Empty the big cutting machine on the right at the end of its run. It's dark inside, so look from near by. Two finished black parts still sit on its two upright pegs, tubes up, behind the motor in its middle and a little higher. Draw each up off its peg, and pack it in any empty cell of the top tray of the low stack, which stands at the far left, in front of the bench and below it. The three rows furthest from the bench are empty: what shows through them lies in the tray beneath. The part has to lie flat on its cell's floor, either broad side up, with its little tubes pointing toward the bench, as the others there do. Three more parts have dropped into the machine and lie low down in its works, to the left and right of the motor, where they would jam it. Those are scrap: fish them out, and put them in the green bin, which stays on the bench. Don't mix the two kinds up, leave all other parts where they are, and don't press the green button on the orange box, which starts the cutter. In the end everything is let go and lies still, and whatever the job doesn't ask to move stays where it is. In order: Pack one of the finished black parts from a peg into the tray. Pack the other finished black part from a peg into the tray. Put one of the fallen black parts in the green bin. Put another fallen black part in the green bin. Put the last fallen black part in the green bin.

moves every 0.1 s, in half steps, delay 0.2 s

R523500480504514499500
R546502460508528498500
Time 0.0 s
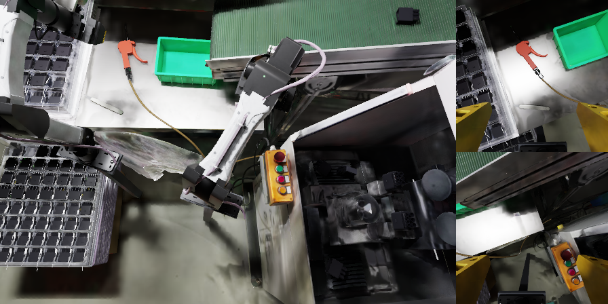C571 R543665350515588546595499469094 L413666393516587547594500467094

R543496464510526497500
R541488456513530494494
R547488448515534493494
R537492457513530494500
R538492453513530494500
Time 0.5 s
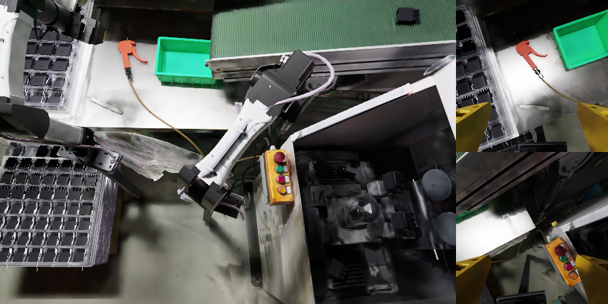C571 R551667344523586545589499454090 L413666393516587547594500467094

R543492445513534494500
R536492453511528495500
R531490453512528492494
R535492445514532491494
R529492451513528494500
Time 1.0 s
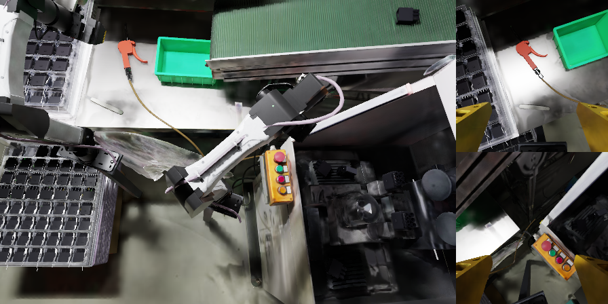C571 R561667333536583542577499436087 L413666393516587547594500467094

R526490448512528492500
R530492442514532491500
R524492450512526492500
R521492447512528490500
R523492440513530490500
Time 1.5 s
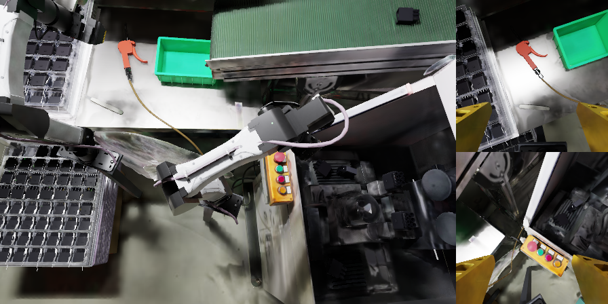C571 R568668321549579537560499420083 L413666393516587547594500467094

R519492446512526490500
R516490443511526488500
R518492436511528488500
R512492446509524489500
R510490445508524487500
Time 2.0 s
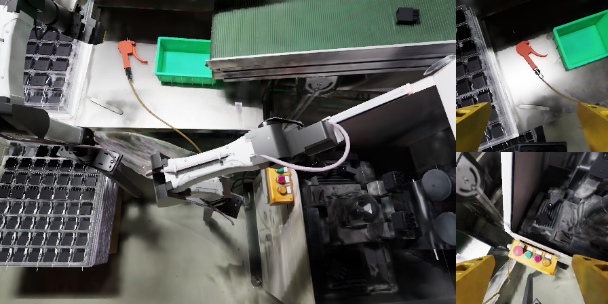C571 R574668308561574529542501409083 L413666393516587547594500467094

R511490436508526485500
R507490441506524486500
R502490441504522486500
R502490441504522486500
R502488439502522485500
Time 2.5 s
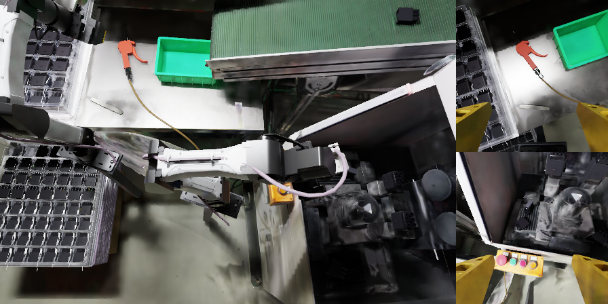C571 R577668294571568517521502402083 L413666393516587547594500467094

R500490466501510489500
R496490474499506490500
R496488474499506490500
R495488472499508490500
R495488476499506490500
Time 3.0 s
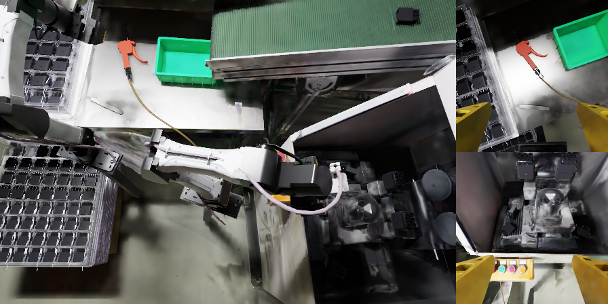C571 R578668282577564506506502400083 L413666393516587547594500467094

R497490482499504490500
R495490485500504492500
R496490487500504492500
R496488487498504492500
R498488486498504492500
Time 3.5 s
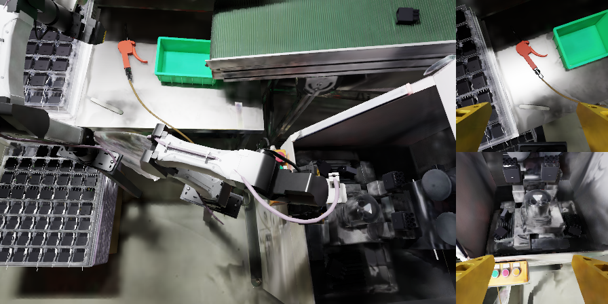C571 R577668277579562501500502400083 L413666393516587547594500467094

R497488490498502492500
R499490496498500492500
R498490501498498494500
R498490501498498494500
R499490503498498494500
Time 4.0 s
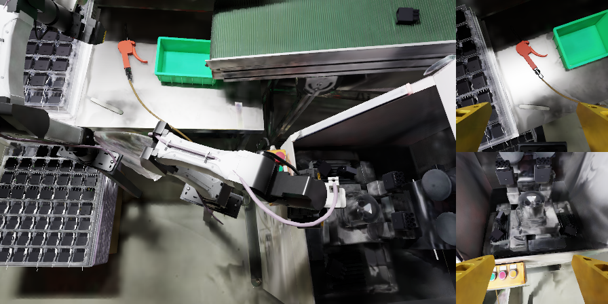C571 R577668275579561498497502400083 L413666393516587547594500467094

R499490503498498494500
R499492503
R498496501
hold
hold
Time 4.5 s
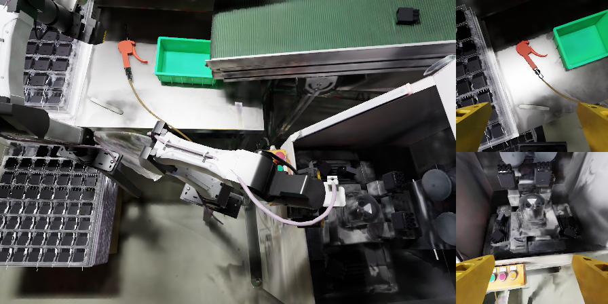C571 R577667275581559498497501400083 L413666393516587547594500467094

hold
hold
R529498506499498498500
R560498511498496494500
R579504513498496494500
R554518506
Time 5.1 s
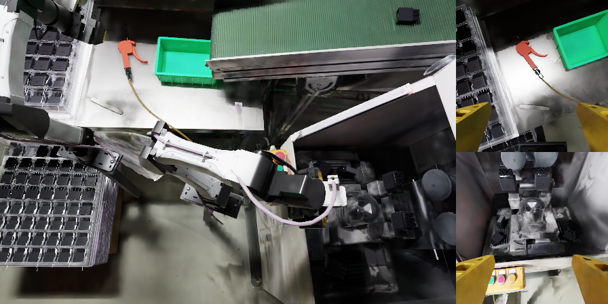C571 R579665276583555499499500400083 L413666393516587547594500467094

R552522511503504503500
R561514521501504497500
R576508529502502493500
R551522516503506503500
R550526518503508503500
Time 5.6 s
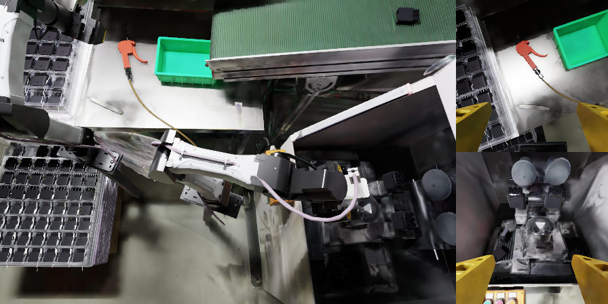C571 R594664280587549504505498400083 L413666393516587547594500467094

R559518528503506497500
R572520536503504497500
R549528522503506503500
R550530520503508503500
R559524521504508499500
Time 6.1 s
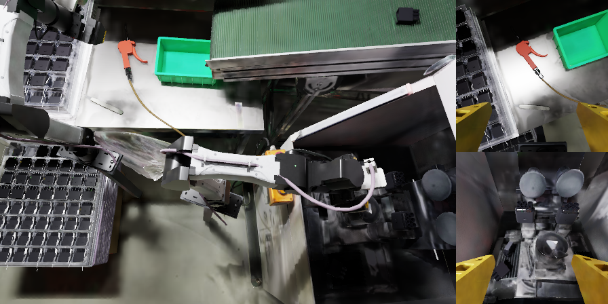C571 R606667286589546507508499400083 L413666393516587547594500467094

R569532527504506499500
R552532519503506503500
R543528512503506503500
R540518508503506501500
R540518508503506501500
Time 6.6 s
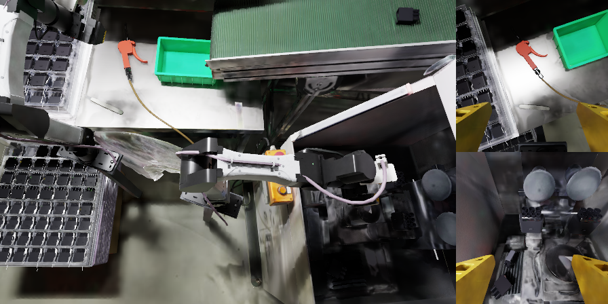C571 R618672291590544507508500400083 L413666393516587547594500467094

R537514510501506502500
R532504509502506499500
R530496508501506497500
R529492506501506496500
R529490506501506496500
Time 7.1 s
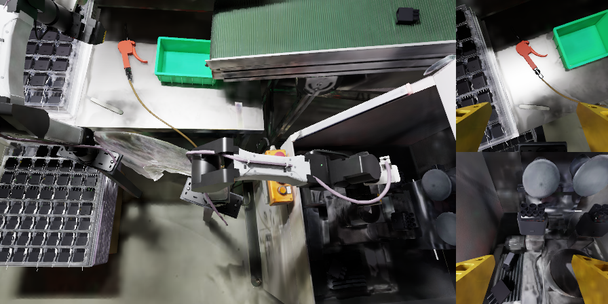C571 R623677292589546507508500400083 L413666393516587547594500467094

R530490508501504496500
R528488508501504497500
R523482507501504496500
R519478507503504495500
R516476505503504495500
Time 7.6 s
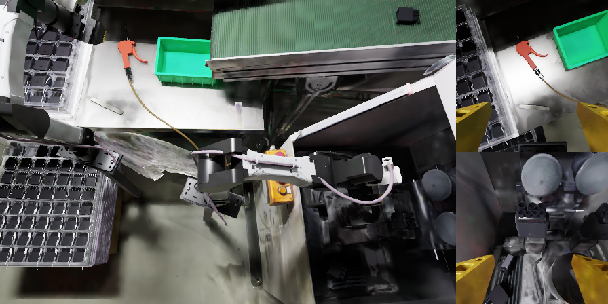C571 R626680292588546507507500400083 L413666393516587547594500467094

R514478506503504495500
R514478506501504496500
R514478506501504496500
R512484505
R506492500
hold
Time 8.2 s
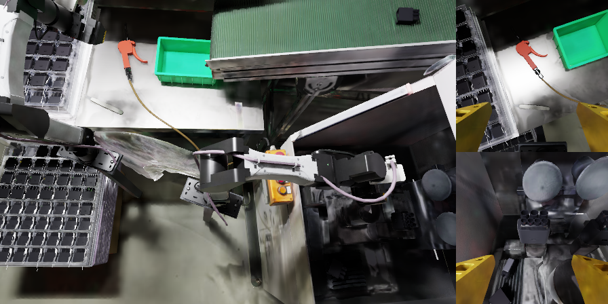C571 R627677293589545506507500400083 L413666393516587547594500467094

hold
hold
hold
hold
hold
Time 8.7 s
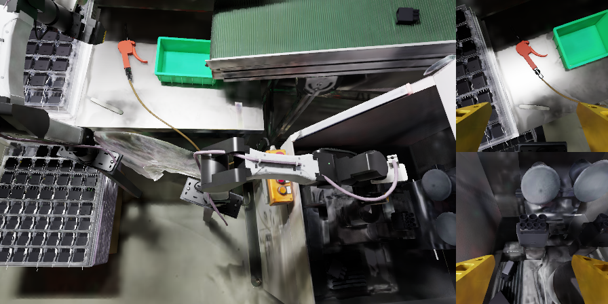C571 R628677293590544505505500400083 L413666393516587547594500467094

R521504502
R539504503
R537506503
R530508503
R528504502
R521500500
R517506501
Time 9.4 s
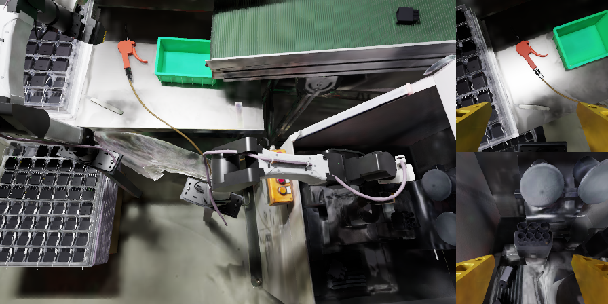C571 R634678293589545505505500400083 L413666393516587547594500467094

R517504501
R519504500
R513502500
R513502500
R515502500
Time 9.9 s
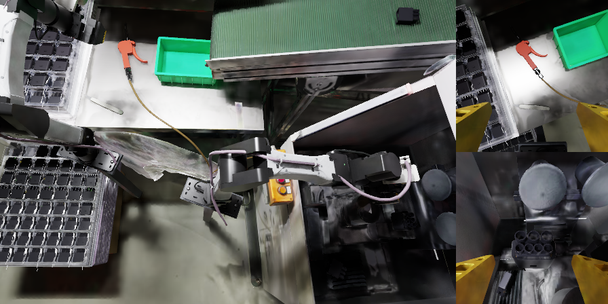C571 R638680293589545505505501400083 L413666393516587547594500467094

R517504501
R515506500
R508502500
R504498501
R502496499
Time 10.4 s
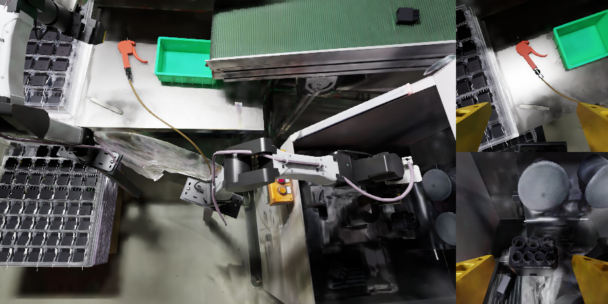C571 R640681293589545505505501400083 L413666393516587547594500467094

R502496499
R502496499
hold
hold
R502498499500500500460
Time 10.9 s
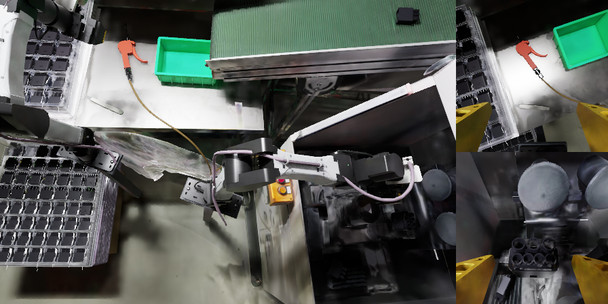C571 R641681293589545505505501400083 L413666393516587547594500467094

R500500500500500500460
R500500500500500500460
R500504500500500500460
R500504500500500500460
R500504500500500500460
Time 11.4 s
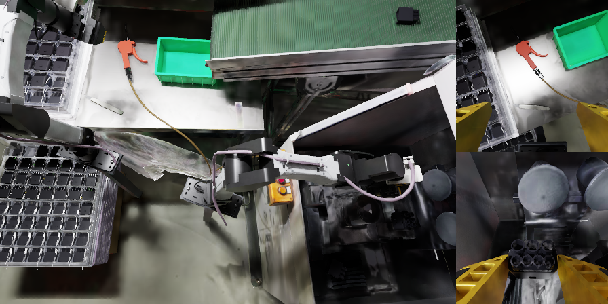C571 R641680293590544505505501400050 L413666393516587547594500467094

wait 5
R500504500
R500504500
R498504501
R498504501
R500480500
R500456500
R502432499
R502412499
R496410501
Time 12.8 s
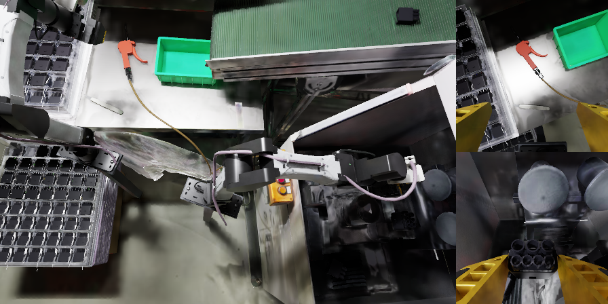C571 R641679293589546505505501400050 L413666393516587547594500467094

R490416501
R460436500
R434446497
R428454497
R411456503501496496490
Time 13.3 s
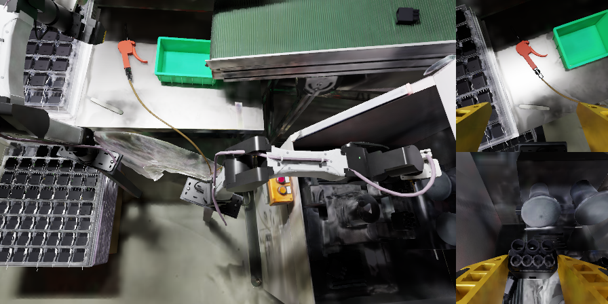C571 R639667293589546505505500400050 L413666393516587547594500467094

R404474507499490498490
R417490509499490503490
R422500524496476501490
R418512538494462502490
R430514537494464502490
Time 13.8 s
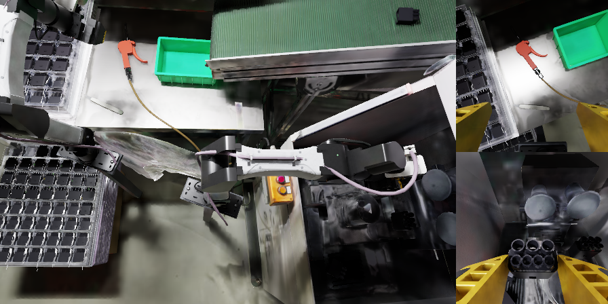C571 R626661293590543507507500400050 L413666393516587547594500467094

R428512544494456500490
R423516547493452498490
R411524551494446495490
R407520552493442492490
R428510539496456493490
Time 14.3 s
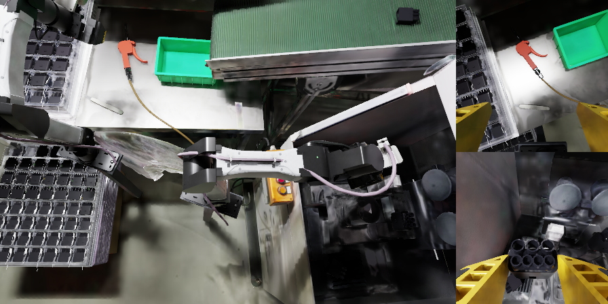C571 R614666301586544526530497405050 L413666393516587547594500467094

R429508541496454489490
R421516541498452488490
R429516535498460492490
R426510538498458488490
R419514542500454485490
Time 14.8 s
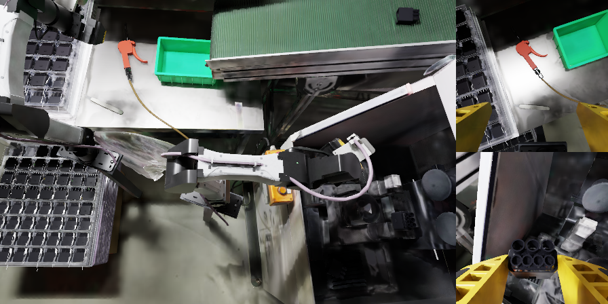C571 R602670309578541547554493416050 L413666393516587547594500467094

R427514535501462489490
R425512540500458485490
R419514544501454483490
R431514534502462487490
R428510539501460483490
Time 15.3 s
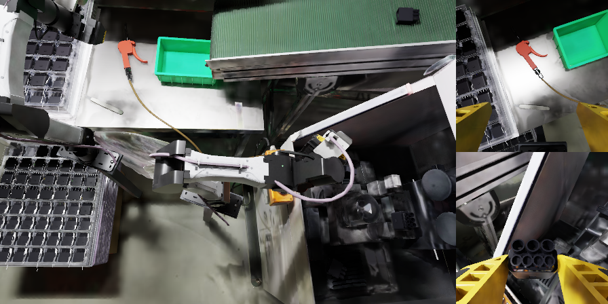C571 R591673315568536564571488431050 L413666393516587547594500467094

R423512543502456480490
R411516551502448479490 L518504509503494484500
R407516556503444476490 L537508518505488469500
R406514561502442474490 L552512517505484455500
R405514563504442472490 L560506511503482449500
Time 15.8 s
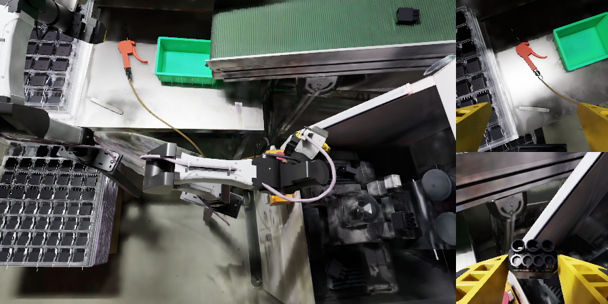C571 R580676322555529578584480449050 L414667395518586548595498468094

R406512561504442472490 L566500503501484443500
R407512556504444474490 L569500499499486442500
R408510554504444474490 L569500493495488439500
R409510551506446473490 L570500489494492439500
R409508551506446473490 L569498485489494438500
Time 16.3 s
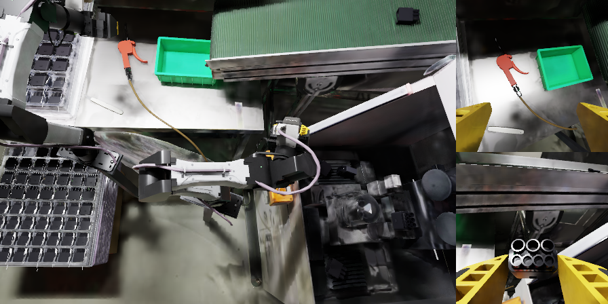C571 R565679334530521593591464479050 L424670400536575555593471478094

R409510549507448475490 L569496480487496439500
R409508549507448475490 L568496475483500438500
R410510547505450475490 L566498469481502439500
R412508546505450477490 L564496463479506440500
R414510546505450477490 L562498458478508442500
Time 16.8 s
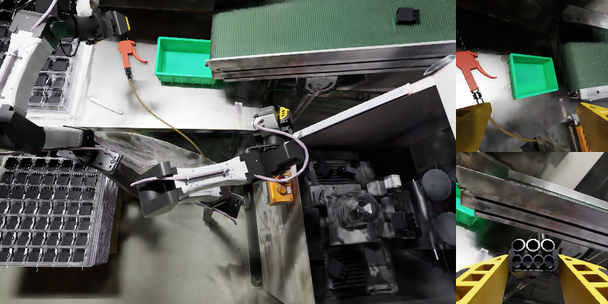C571 R550679346502515599584446507050 L435672401558560556578440484094

R411510544506452479490 L558496452474512443500
R410512541506454479490 L555498447473514446500
R436512522504468486490 L541496456477512459500
R436512518506470486490 L539496450475514462500
R427512523508466485490 L540496448477516459500
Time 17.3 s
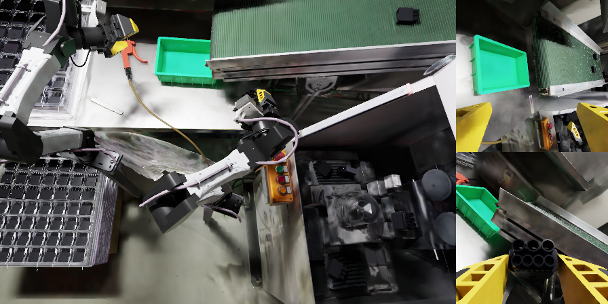C571 R534679357473512595568432528050 L445674396577542548553416490094

R438514517503472491490 L533496452480516469500
R435516514503472491490 L531502444473518468500
R427514514507468487490 L530502442475522466500
R437514511505472490490 L527502445478520471500
R435518508505474490490 L525504440473524473500
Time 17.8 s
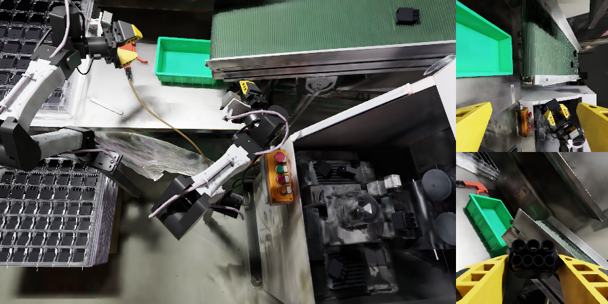C571 R522678362455510589553423536050 L451675390587530539534406497094

R425516507508470487490 L525504433472526471500
R434516504505474490490 L521502439476524476500
R435516499507474489490 L518508431472526477500
R427514500511472488490 L517510426472528477500
R434514497507474489490 L515510433473526481500
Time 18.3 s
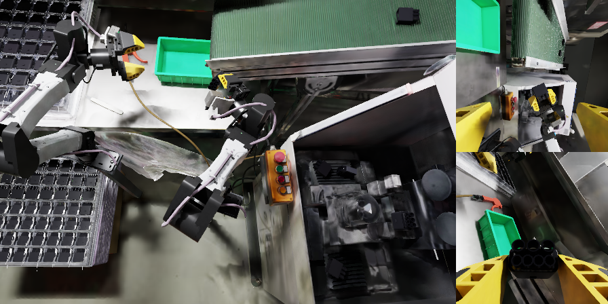C571 R507678365438509578537416539050 L455677381595519526518402507094

R431520494505474490490 L511512427469530482500
R426516490509472489490 L509514422469532482500
R432510490512476490490 L508514426472530486500
R433510485512476490490 L506508446477522493500
R432514484510476493490 L503502468484514497500
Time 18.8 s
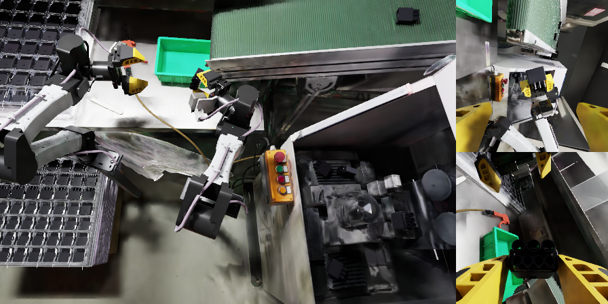C571 R492678365423508564522410537050 L457680370599509510507402518094

R434516483510476493490 L502498479493510498500
R460518487503484495490 L501500483497508497500
R469518487501488496490 L502500485497506499500
R468514485503488495490 L502500487
R466512484503488497490 L501498491
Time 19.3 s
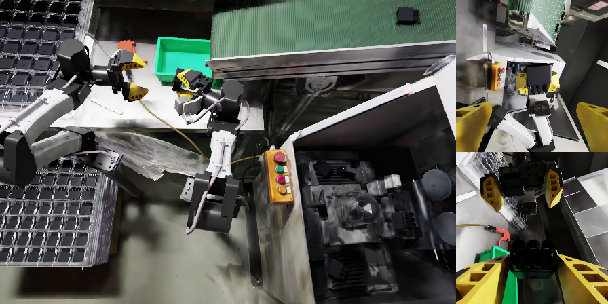C571 R480678363414506551512406531050 L457681366600507503506403525094

R472512486503490497490 L500498494
R479514488499492498490
R482516489499494498490
R482516489499494498490
R482516489499494496490
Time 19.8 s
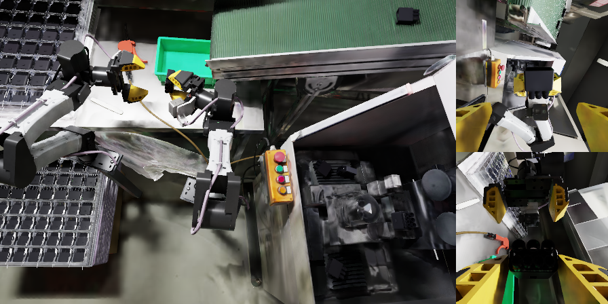C571 R474678362411505545508404527050 L457681364600507501506403525094

R482518489497494497490
R487516492
R494514494
R498512494
R498512494
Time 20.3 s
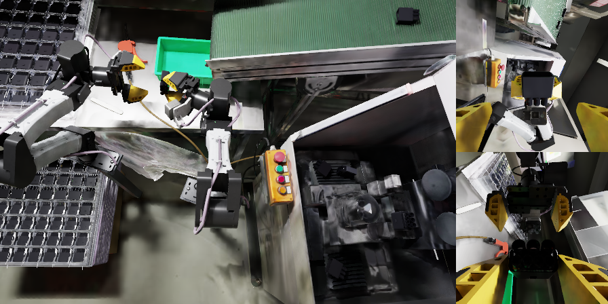C571 R470679360409505541506403525050 L457681364600507501506404526094

R498512494
R498512494
R498510494
R499506496
R501502496
hold
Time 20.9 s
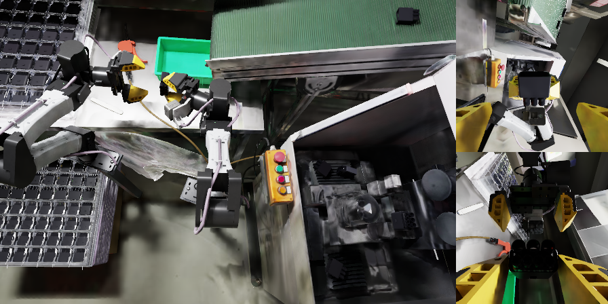C571 R470680360409506541505404527050 L457681364600507501506404526094

hold
hold
hold
hold
hold
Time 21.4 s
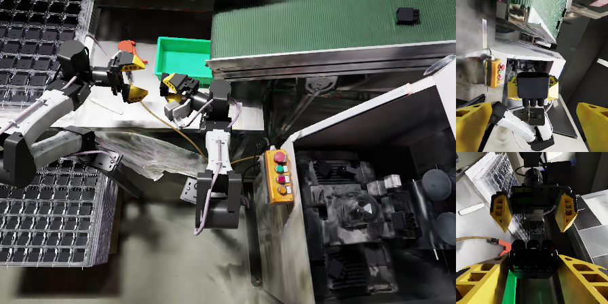C571 R470680360409507541505404527050 L457681364600507501506404526094

L519502500
L535504499
L544506505
L540510515494494502500
L527510519492490502500
L522506518494490502500
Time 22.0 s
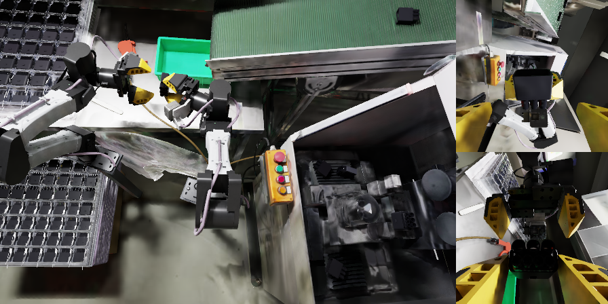C571 R470680360409507541505404527050 L463681361600506496507403522094

L522502516496492501500
L521502514496494499500
L516500516497492499500
L515500514498492501500
L517502514496494501500
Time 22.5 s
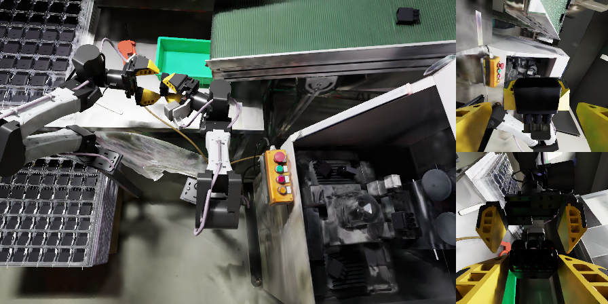C571 R470680360409507541505404527050 L467682362600507497507403524094

L519502513498494501500
L517498516
L511494515
L507494515
L504492513
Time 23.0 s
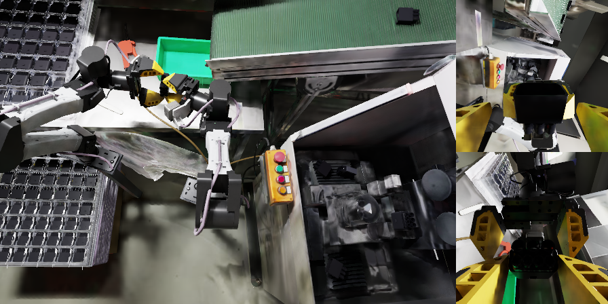C571 R470680360409507541505404527050 L470683362600507498508403525094

L504492513
L504492511
L504492511
L503492510
L502492508
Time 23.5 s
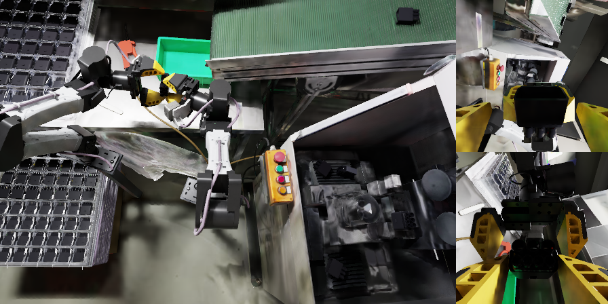C571 R470680360409507541505404527050 L470683363600508499508404525094

L502490506
L501490504
L501490502
L500494500
hold
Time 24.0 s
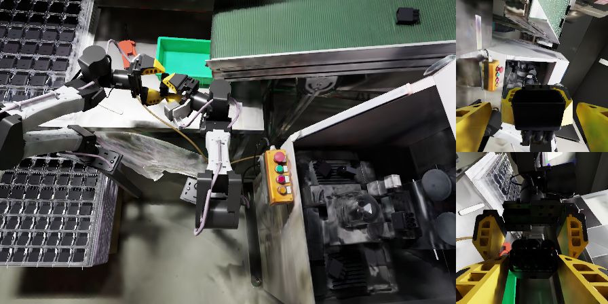C571 R470680360409507541505404527050 L471683364600507500507404526094

hold
hold
L500498500500500500460
L500498500500500500460
L500500500500500500460
L500502500500500500460
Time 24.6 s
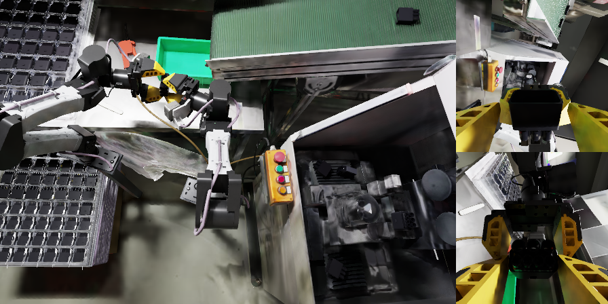C571 R470680360409507541505404527050 L471682364600507500507403525065

L500502500500500500460
L499502498500500500460
L500502500500500500460
hold
hold
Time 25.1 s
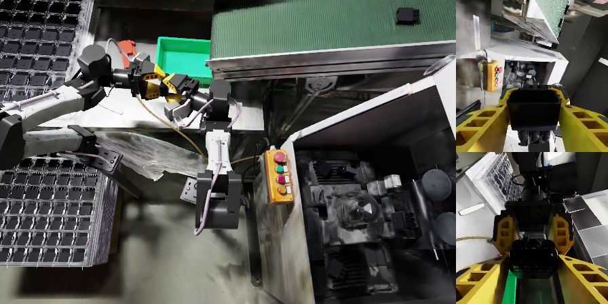C571 R470680360409507541505404527050 L471682364600507500507403525050

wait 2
R500500500500500500531
R500500500500500500531
R500500500500500500525
L499504498
L498504501
L499504498
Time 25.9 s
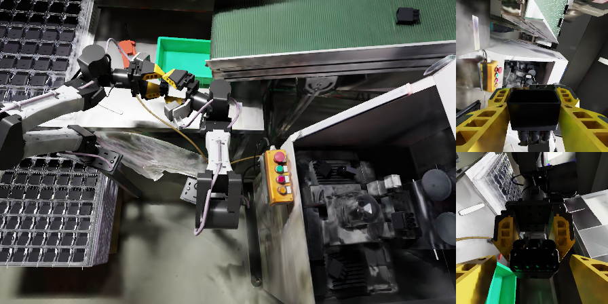C571 R470680360409507541505404527079 L471682364600507500506403525050

L499504498
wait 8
R529498493498502501500 L473502506494496502490
R558498486496506501500 L448500514493490504490
R577494478499506503500 L429494520495488504490
R551492476 L447486510502494499490
R552492484497504505500 L454488514501488502490
R563494493490516507500 L453492523495480506490
R554492498492516507500 L460486527499480504490
